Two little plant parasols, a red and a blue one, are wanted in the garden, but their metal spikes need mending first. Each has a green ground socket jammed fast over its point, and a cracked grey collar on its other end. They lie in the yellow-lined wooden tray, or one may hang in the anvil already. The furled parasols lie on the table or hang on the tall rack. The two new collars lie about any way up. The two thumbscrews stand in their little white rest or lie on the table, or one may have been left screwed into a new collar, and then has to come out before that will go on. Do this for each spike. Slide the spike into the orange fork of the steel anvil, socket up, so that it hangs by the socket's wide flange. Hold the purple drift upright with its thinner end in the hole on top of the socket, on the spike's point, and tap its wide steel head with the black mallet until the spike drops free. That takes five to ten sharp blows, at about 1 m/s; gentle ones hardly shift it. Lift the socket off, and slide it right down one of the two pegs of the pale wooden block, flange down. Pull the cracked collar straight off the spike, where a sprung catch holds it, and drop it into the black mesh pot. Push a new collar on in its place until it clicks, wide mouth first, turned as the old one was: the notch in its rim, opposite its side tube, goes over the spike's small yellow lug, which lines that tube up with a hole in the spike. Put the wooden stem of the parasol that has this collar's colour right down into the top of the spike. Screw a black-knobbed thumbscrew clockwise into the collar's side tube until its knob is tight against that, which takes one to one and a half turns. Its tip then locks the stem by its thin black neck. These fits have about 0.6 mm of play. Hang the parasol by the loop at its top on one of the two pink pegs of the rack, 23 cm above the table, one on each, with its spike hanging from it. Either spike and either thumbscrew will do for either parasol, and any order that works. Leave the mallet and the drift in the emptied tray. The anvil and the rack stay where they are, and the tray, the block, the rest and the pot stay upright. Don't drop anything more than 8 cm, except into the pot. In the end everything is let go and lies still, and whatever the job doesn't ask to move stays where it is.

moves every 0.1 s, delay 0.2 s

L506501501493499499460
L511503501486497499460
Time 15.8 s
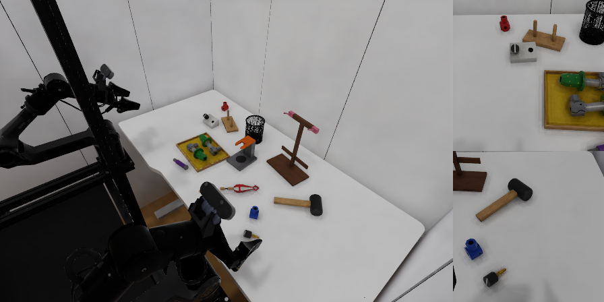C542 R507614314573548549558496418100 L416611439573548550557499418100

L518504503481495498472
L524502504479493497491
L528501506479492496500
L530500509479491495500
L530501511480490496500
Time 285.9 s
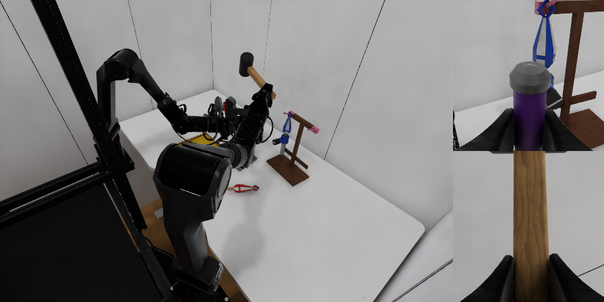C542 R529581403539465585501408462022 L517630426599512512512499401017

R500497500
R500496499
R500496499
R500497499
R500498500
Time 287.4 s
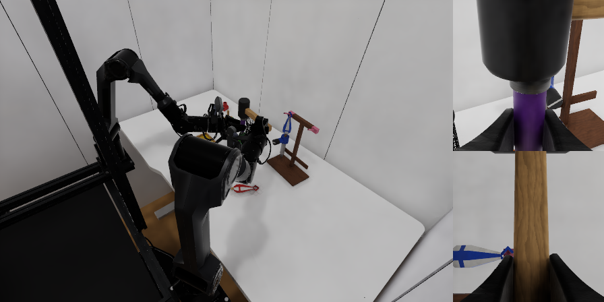C542 R530612405537498593497400499022 L517630426599512512512499401017

R496571488474499501490
R496571488474499501490
R495572488474499501490
R496572487474499501490
R496572487474499501490
R496572488474499501490
R499518498493502503490
R499417498529503507490
R495371488546502509490
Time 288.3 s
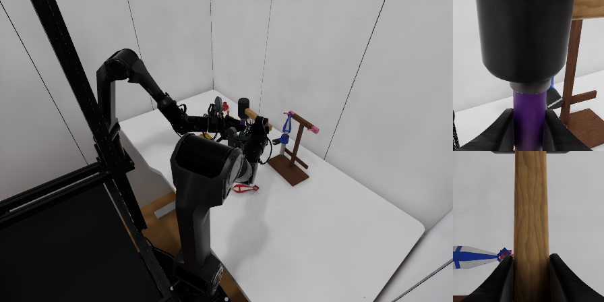C542 R530612405535497594494400499022 L517630426599513512512500401017

R496390488540501508490
R498431488527500504490
R500480493509500502490
R501507501
R501511502497500502490
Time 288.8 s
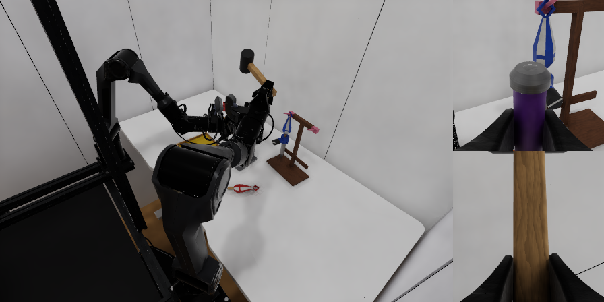C542 R530578402539463584500409460022 L517630426599512512512499401017

R500510502
R500509501
R500507501
R500505501
R500503501
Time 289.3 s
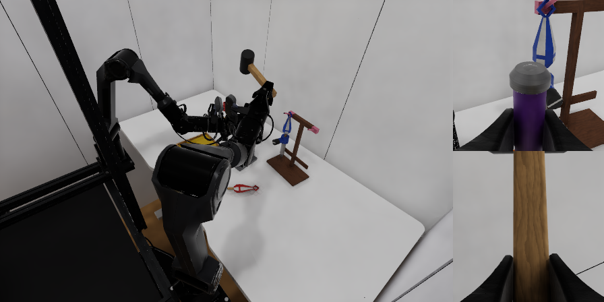C542 R530580402539464585501408461022 L517630426599512512512499401017

hold
hold
hold
R503553509481500497490
R504655508445498493490
R503643506449498494490
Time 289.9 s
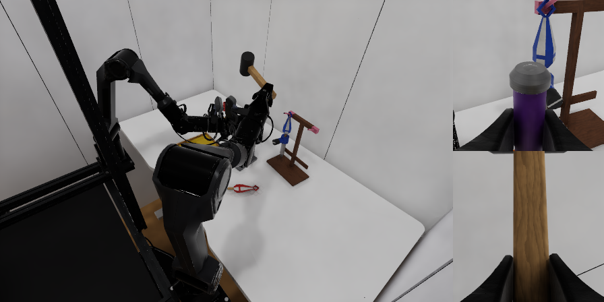C542 R530582403539466585502407463022 L517630426599512512512499401017

R497652490445495495490
R495585488468495497490
R495567489474496497490
R495565489475497498490
R495565489475498499490
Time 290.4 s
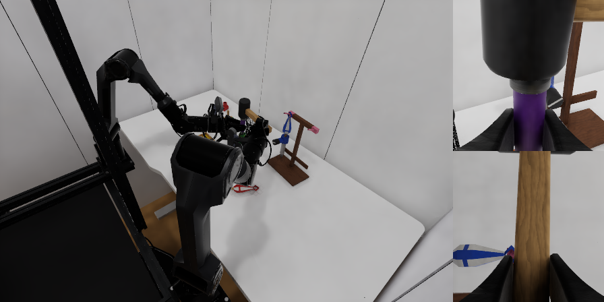C542 R531613404536498593497400499023 L517630426599513512512499401017

R495565489475498499490
R495565489475498499490
R495565489475498499490
R495565489475498499490
R495565490474498499490
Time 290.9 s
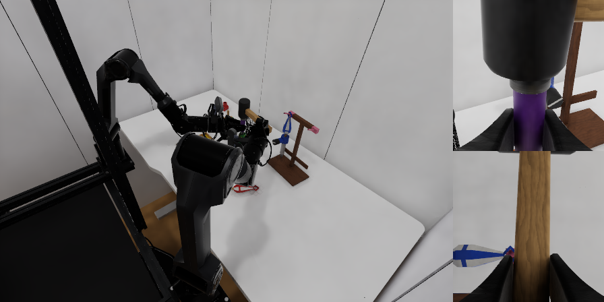C542 R531613404536497593496400499023 L517630426599513512512499401017

R499512500493501501490
R499410500529503504490
R496364489546502507490
R496386489540501506490
R499423488528500503490
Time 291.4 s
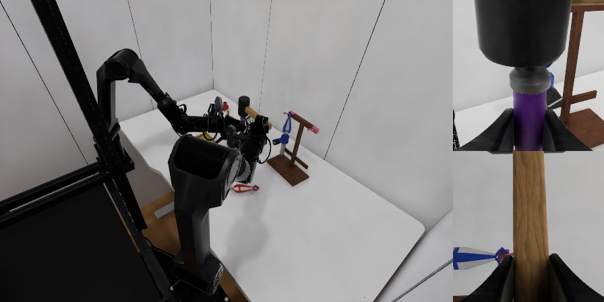C542 R530611405537496593497400497022 L517630426599513512512499401017

R500468492512500501490
R500493498
R500496500
R500495499
R500496499
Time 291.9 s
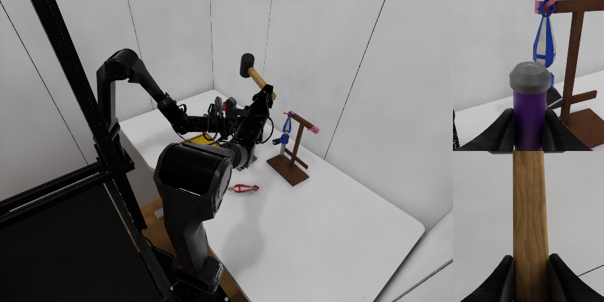C542 R530582403539466585502407462022 L517630426599513512512499401017

R500496499
R500495499
R500496499
R500496500
R500497500
R500498500
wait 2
R503553509481501497490
R503655508445498493490
R502647506448498494490
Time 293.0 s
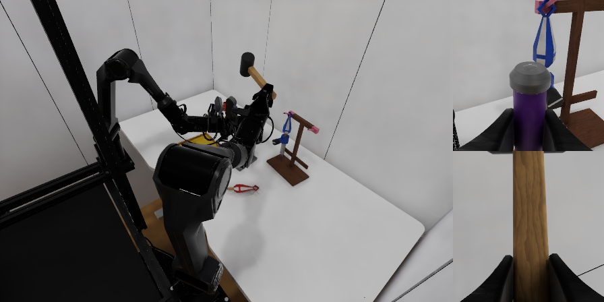C542 R530582403539466585502407462022 L517630426599513512512499401017

R500610500461498496490
R494601487464495497490
R495578488472496497490
R495572488473497498490
R495570488474498499490
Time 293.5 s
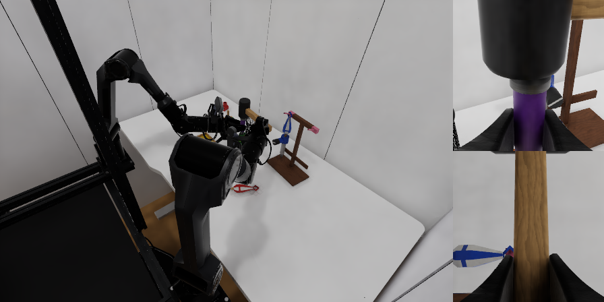C542 R531613405536498593497400499022 L517630426598513512512499401017

R495571488474498499490
R495571488473498499490
R495571488474498500490
R495571488474499500490
R495571488473499500490
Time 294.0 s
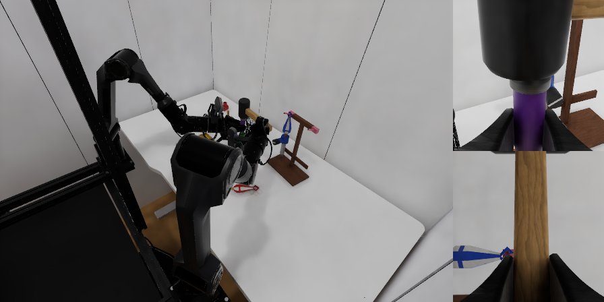C542 R531613405535497593496400498022 L517630426598513512512499401017

R495571488473499500490
R498518498492501501490
R497417498528503505490
R495370489545502508490
R496389488540501506490
R498430488527501503490
R500480494509501501490
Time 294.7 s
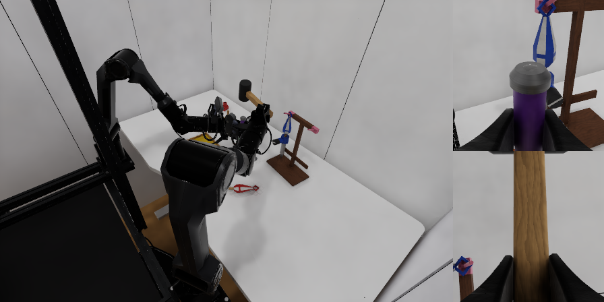C542 R530592405538478590500403477022 L517630426598513512512499401017

R500508501
R500511502497500500490
R500510502497500500490
R500510502497500500490
R500508501
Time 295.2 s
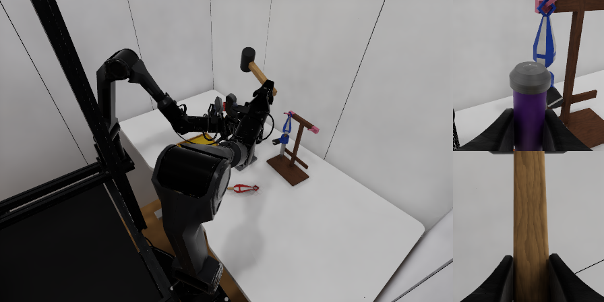C542 R530578402539463584501409459022 L517630426598513512512499401017

R500505501
hold
hold
hold
R503554509480500497490
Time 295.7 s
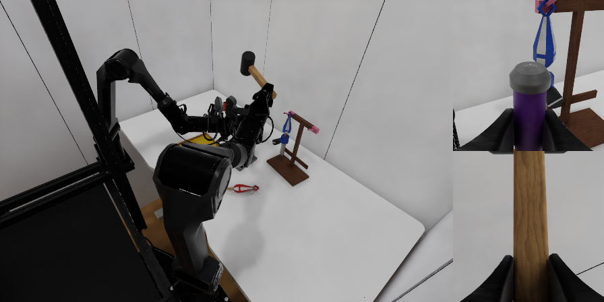C542 R530581403540465585502408461022 L517630426598513512512499401017

R504655508445498494490
R503644506449498495490
R497652490445495496490
R496585488469496498490
R496563489476497498490 L501490501501499496490
R496560489477498499490 L501490502501499496490
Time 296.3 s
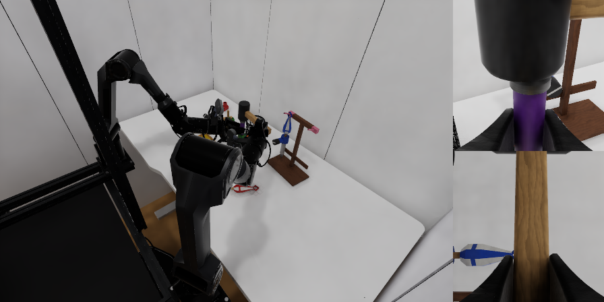C542 R530615404536501593498400501022 L516633426598516511512499401017

R496560490477499499490 L501491501501500497490
R496560490477499500490 L501491501500499497490
R496560490477499500490 L501491501500499497490
R496560490477499500490 L501492501500500497490
R496560490477499500490 L501492501500500497490
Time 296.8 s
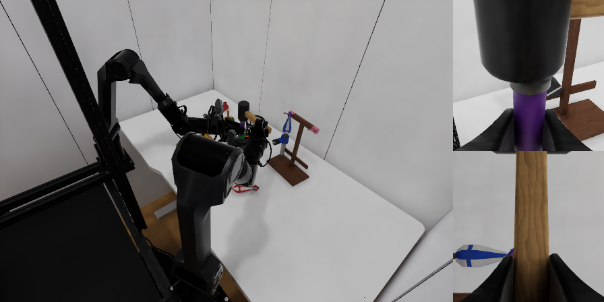C542 R530615404535499594495400501022 L516633426598516511512499401017

R496560490477499500490 L501492501500500497490
R499517498492501501490 L501493501
R501433502522504504490 L501493501
R499396497535504507490 L501493501
R499413496530502506490 L501497500
R501439495522501503490 L499513498500501505490
R501471496511501501490 L498520498499501507490
R500489498504500501490 L498519498499501507490
R500491499503500501490 L499517498500501506490
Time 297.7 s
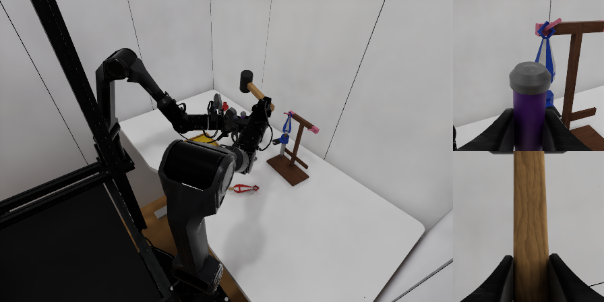C542 R530593404539478589499403476022 L517626426599507512512499401017

R500491499503500501490 L499513498500500505490
R500492499503500501490 L499508499
R500492499 L499504500
R500494499 L499502501
R500496499
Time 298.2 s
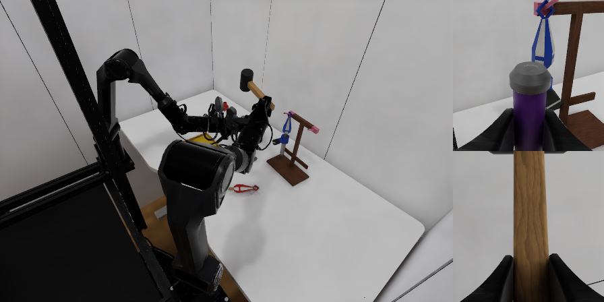C542 R530592404539477589500403475022 L517630426599512512512499401017

hold
hold
hold
hold
hold
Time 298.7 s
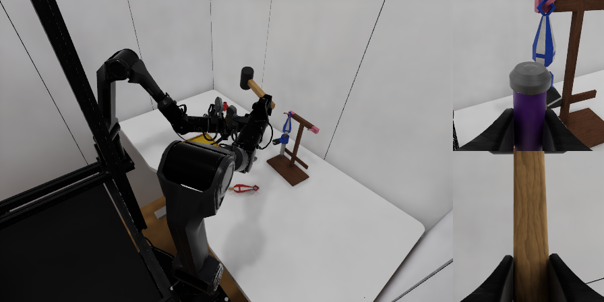C542 R530591404539476589501404473022 L517631426598513512512499401017

L500493499
L500487499500500499490
L500481499
L501476499
L501474498
L502473498
L502473499
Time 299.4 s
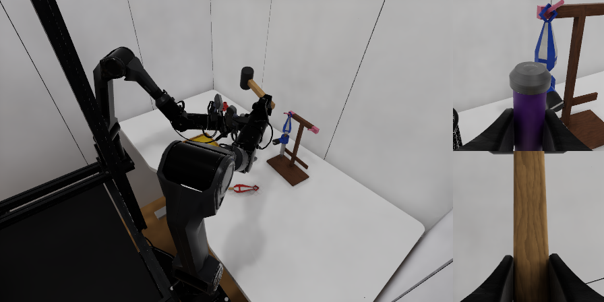C542 R530591404539476589501404473022 L516628427598514512513499401017

L502474500
L504473504504501501490
L505472508508501504490
L504482509513503508490
L502493510515504511490
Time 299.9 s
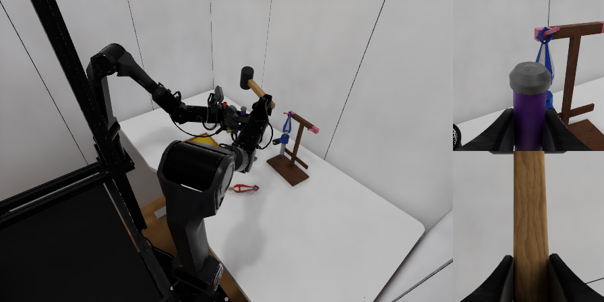C542 R530591404539475589501404473022 L517620427598515512512502401017

L499502507515506513490
L496506504514507514490
L493507502514508514490
L492508501513509513490
L490509502513509513490
